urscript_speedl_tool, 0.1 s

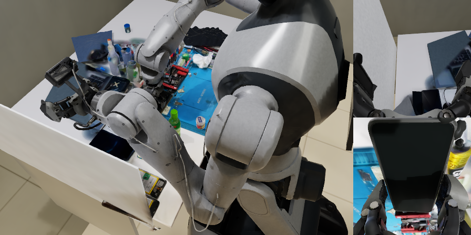R -93 837 741, -3 100 2, -89 -4 45, 77. L -308 529 504, -85 23 47, 48 0 88, 121. Camera 868, 0 78 62, 100 0 0

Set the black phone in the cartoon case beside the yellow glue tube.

speedl(in_tool([0.004, 0.002, -0.003, 0.00, 0.00, 0.00]), a=5) # right
rq_move(105) # right
speedl(in_tool([0.000, 0.000, 0.000, 0.00, 0.00, 0.00]), a=5) # left
rq_move(0) # left
